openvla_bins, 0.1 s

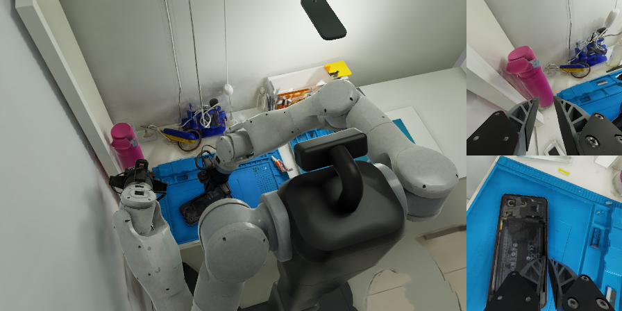R -82 114 1288, -38 58 72, -52 -78 35, 3. L -268 44 1093, -18 -36 92, 96 14 24, 22. Camera 1168, 0 -54 -84

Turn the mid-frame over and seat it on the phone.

128 129 129 128 128 128 0 128 128 128 128 128 128 70
